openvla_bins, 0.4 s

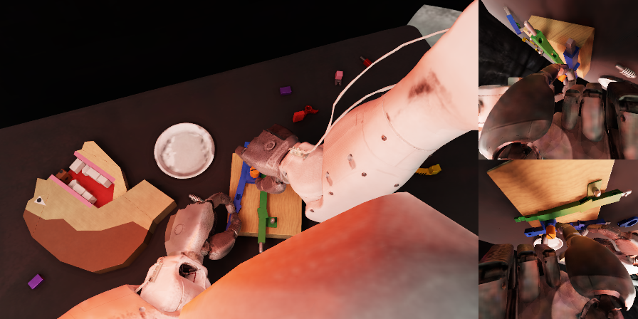R 34 24 762, -6 27 96, 38 89 -23, 26, tips -52 -75 197, -49 -109 197, -28 -77 96, -8 -81 89, 9 -88 81. L -7 103 751, 59 -10 80, -54 -78 31, 0, tips -46 89 187, -45 95 187, -29 79 95, -10 81 92, 9 87 82. Camera 801, 0 -37 -93

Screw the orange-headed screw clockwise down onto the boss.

128 128 128 128 111 84 80 128 128 128 128 128 128 128 128 128 128 128 128 128 128 128 128 128 128 128 128 128 0 128 128 128 128 128 128 128 128 128 128 128 128 128 128 128
